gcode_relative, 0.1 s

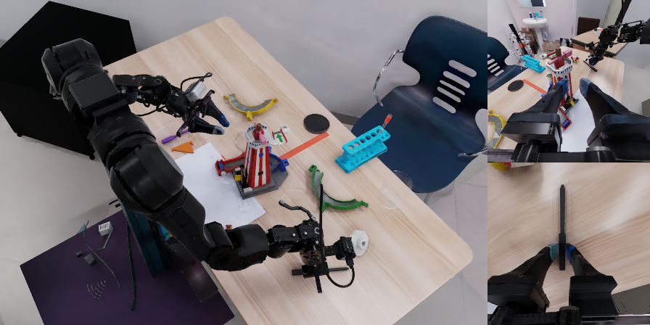R 297 -332 19, 19 -9 -98, -48 -88 -1, 11. L 266 31 231, 47 -86 -20, -88 -48 1, 19. Camera -98 -572 1094, 33 47 -82, 83 -56 1

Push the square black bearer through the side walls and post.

T1 G91 G1 X-0.6 Y0.1 Z3.7 A0.0 B0.0 C0.0 S0.0
T2 G91 G1 X0.0 Y0.0 Z0.0 A0.0 B0.0 C0.0 S20.3
